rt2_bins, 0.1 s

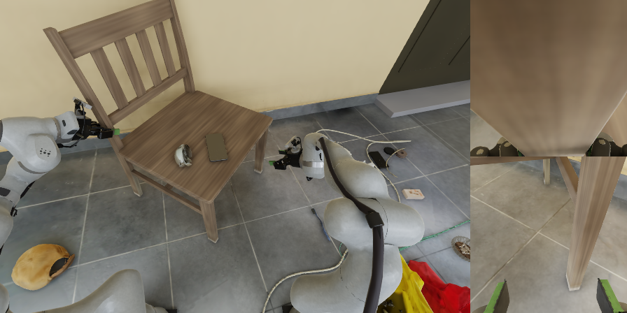R 673 -237 264, 57 66 -49, 77 -64 2, 87. L 625 478 504, 66 -51 -55, -58 -81 6, 55. Camera -103 10 1146, 66 -4 -75, -3 -100 2

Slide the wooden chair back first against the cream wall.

0 134 127 127 128 128 129 0 128 128 128 128 128 128 212
